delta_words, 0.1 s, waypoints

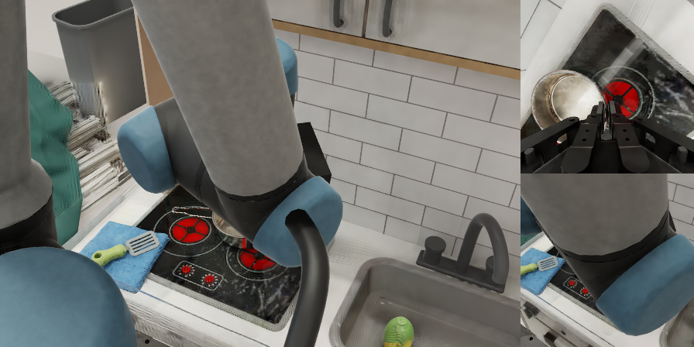R -10 545 570, -4 98 17, 22 17 -96, 5. Camera 581, 0 61 79, 100 0 0

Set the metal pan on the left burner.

R up 17 tipaway 0 close 5
